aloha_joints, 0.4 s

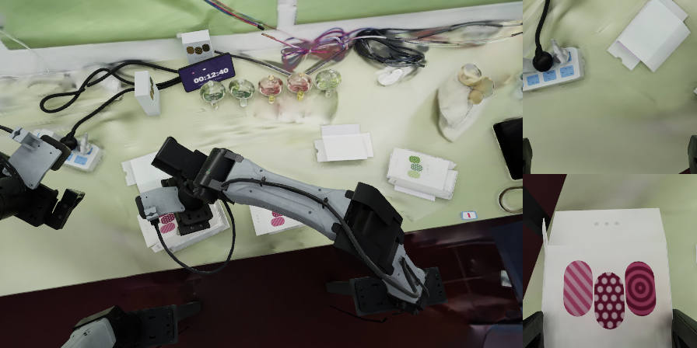R joints 57 127 108 -47 -27 -44, 224 169 107, -17 56 -81, 96 28 0, 77. L joints 14 72 81 -73 11 50, 278 348 253, 46 -8 -88, -56 -80 -22, 97. Camera 62 3 809, 31 -4 -95, -14 -99 0
[0.247, 1.264, 1.414, -1.267, 0.197, 0.865, 0.99, 0.991, 2.214, 1.890, -0.812, -0.465, -0.761, 0.78]

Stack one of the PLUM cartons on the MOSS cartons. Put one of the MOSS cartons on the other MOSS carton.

[0.247, 1.264, 1.414, -1.267, 0.197, 0.865, 1.00, 0.972, 2.219, 1.863, -0.822, -0.486, -0.774, 0.76]
